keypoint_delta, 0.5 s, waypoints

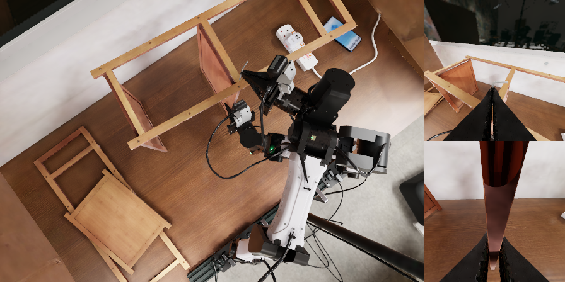R 68 833 220, -49 25 84, 86 -2 51, 10. L 84 541 213, -83 14 54, 55 1 84, 3. Camera 950, 1 99 11, 100 -1 0

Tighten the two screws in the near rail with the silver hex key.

R501501501506499503488499493 L506505497492495489498495496
